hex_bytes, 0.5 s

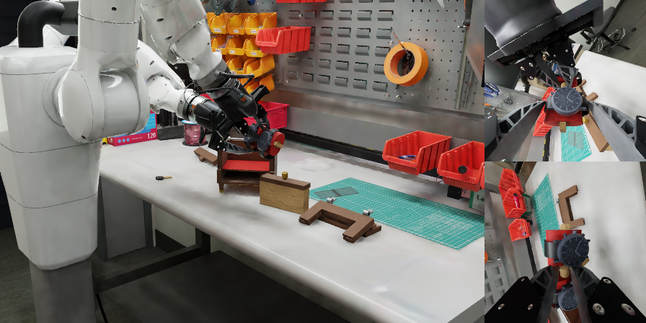R 49 279 1162, 58 77 27, -70 64 -32, 16. L 30 284 1198, 77 25 -58, -44 87 -21, 70. Camera 471, 0 28 96, 100 0 0

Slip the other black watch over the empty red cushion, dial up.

800800800800800800FFF80D80F7F78177FD805000
